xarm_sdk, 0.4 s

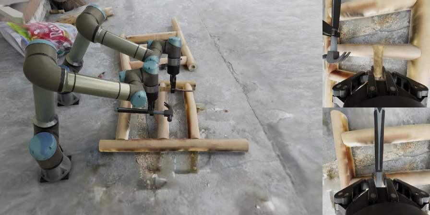R 533 -62 134, 0 0 -100, 24 97 -1, 29. L 684 109 132, -6 -26 -96, 12 96 -27, 28. Camera 445 -1007 1119, 10 70 -71, 99 -15 0
right.set_servo_cartesian([533.1, -61.6, 134.0, -179.7, -0.1, 166.4])
right.set_gripper_position(285)
left.set_servo_cartesian([684.0, 109.1, 132.1, -164.6, -1.4, 172.4])
left.set_gripper_position(271)

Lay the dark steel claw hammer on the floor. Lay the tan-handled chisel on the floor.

right.set_servo_cartesian([534.3, -61.7, 161.1, -179.8, 0.2, 166.4])
right.set_gripper_position(0)
left.set_servo_cartesian([684.0, 109.1, 156.4, -164.5, -1.2, 172.4])
left.set_gripper_position(0)
